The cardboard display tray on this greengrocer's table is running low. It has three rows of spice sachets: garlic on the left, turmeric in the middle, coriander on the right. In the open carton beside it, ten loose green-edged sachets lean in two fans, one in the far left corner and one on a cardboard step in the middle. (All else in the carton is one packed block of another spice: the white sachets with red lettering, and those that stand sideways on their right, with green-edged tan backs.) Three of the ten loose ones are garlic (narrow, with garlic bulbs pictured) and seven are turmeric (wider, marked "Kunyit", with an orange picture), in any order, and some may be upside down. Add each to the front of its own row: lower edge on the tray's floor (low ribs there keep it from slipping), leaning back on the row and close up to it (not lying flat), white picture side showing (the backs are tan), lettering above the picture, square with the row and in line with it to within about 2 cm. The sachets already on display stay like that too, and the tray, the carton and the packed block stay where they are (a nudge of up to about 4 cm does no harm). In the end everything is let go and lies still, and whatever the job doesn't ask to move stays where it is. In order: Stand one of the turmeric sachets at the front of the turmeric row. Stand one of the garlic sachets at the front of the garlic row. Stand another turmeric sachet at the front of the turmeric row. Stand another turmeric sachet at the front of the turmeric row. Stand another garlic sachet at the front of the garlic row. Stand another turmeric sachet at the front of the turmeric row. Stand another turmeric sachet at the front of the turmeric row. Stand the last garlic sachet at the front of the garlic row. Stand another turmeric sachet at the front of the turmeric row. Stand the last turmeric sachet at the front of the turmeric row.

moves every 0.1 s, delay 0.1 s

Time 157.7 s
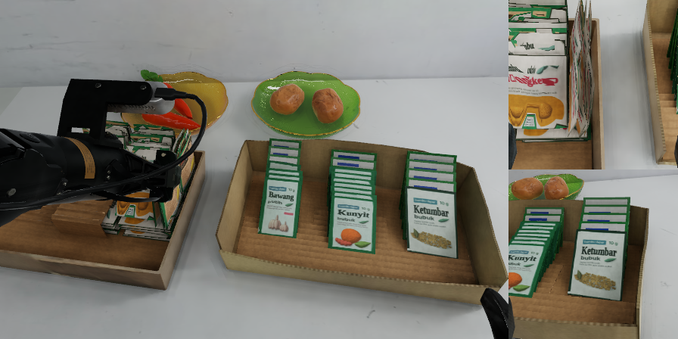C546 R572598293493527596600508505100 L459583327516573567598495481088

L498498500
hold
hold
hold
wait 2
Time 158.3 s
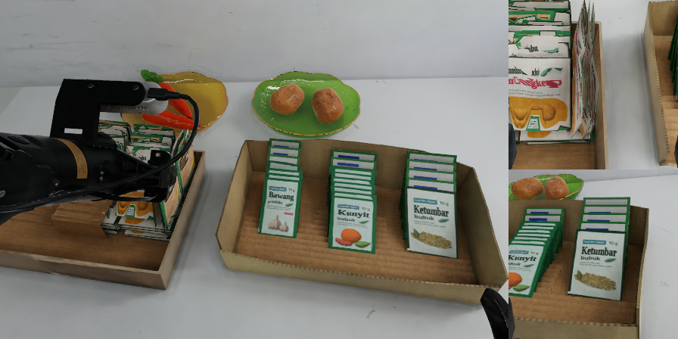C546 R572598293493527596600508505100 L458582327517572567598495481088

hold
hold
hold
hold
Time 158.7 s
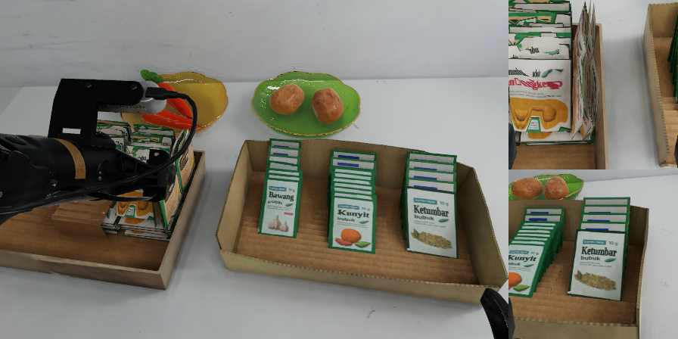C546 R572598293493527596600508505100 L458582327517571568598495481088

hold
hold
hold
hold
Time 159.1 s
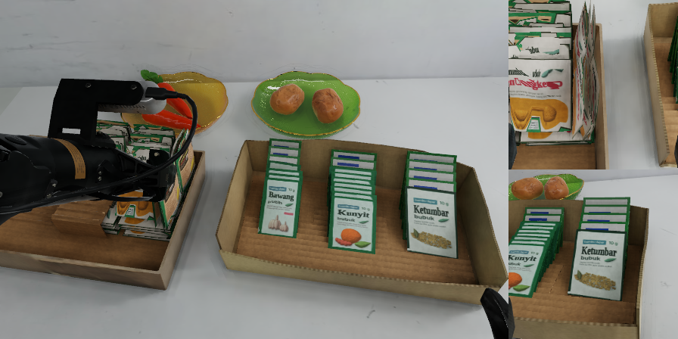C546 R572598293493527596600508505100 L458582327517571568598495481088

hold
hold
hold
hold
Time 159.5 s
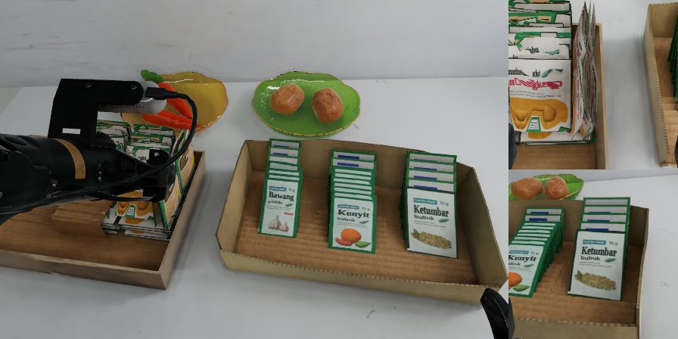C546 R572598293493527596600508505100 L458582327517571568598495481088

hold
hold
hold
hold
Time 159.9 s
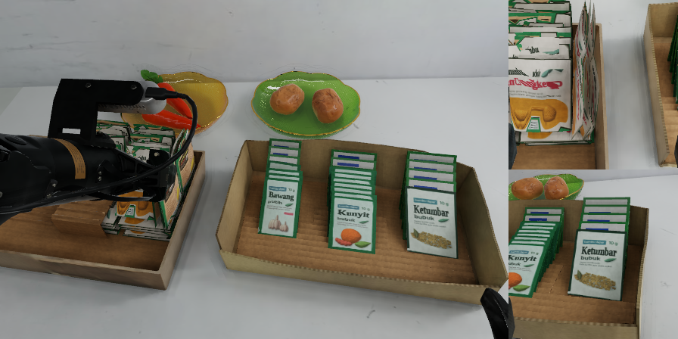C546 R572598293493527596600508505100 L458582327517571568598495481088

done
